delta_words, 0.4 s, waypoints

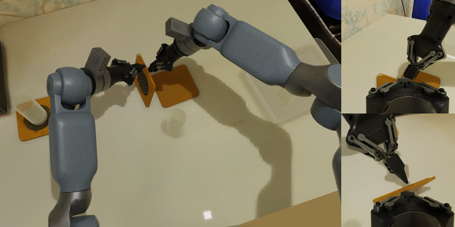R -74 850 507, -61 79 -1, -2 0 100, 0. L -86 813 502, 54 62 57, 72 0 -69, 0. Camera 976, 0 92 38, 100 0 0

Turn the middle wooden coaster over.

R up 1 tipaway 0 L left 1 up 10 near 1 tipaway 0
